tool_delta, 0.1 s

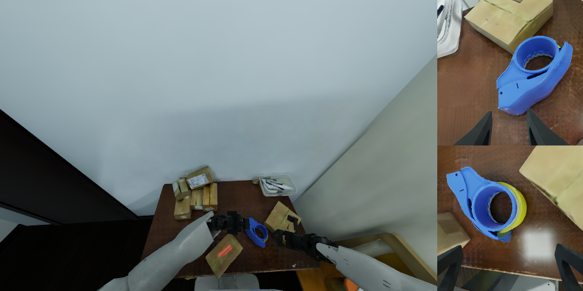R 313 778 146, -38 87 33, 90 43 -9, 89. L 132 773 214, 74 65 18, -4 30 -95, 32. Base. Camera 932, 0 67 74, 100 0 0

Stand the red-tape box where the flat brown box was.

R497487502502499494499 L507505475506500491501 B500500500
